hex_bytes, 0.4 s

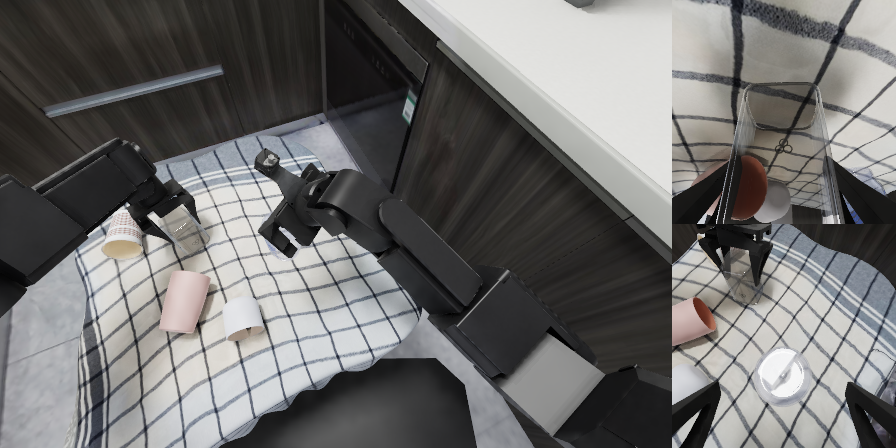R -89 436 275, -61 71 35, 48 -2 87, 98. L -323 557 309, 29 92 -27, 70 -1 72, 62. Base. Camera 615, 0 87 50, 100 0 0

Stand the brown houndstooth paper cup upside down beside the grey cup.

8008008008008008000128037FE8048008008000D8800800800
